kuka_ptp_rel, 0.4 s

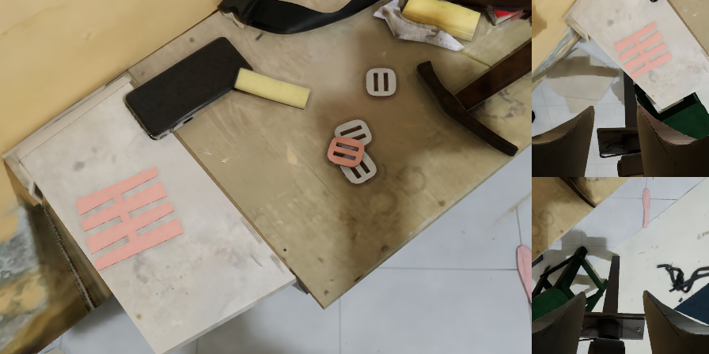R joints -6 86 106 -84 -5 -7, 285 -291 298, 43 4 -90, 4 -100 -2, 54. L joints 9 84 102 -84 5 11, 272 306 291, 42 -2 -91, -5 -100 0, 40. Camera 7 -3 708, 41 10 -91, 4 -99 -9

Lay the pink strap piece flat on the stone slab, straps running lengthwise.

R: PTP_REL {A1 8.29, A2 2.36, A3 -6.14, A4 5.09, A5 1.88, A6 10.54}
R: GRIP(53.7)
L: PTP_REL {A1 -3.48, A2 -1.43, A3 -12.35, A4 7.72, A5 0.19, A6 5.84}
L: GRIP(26.0)
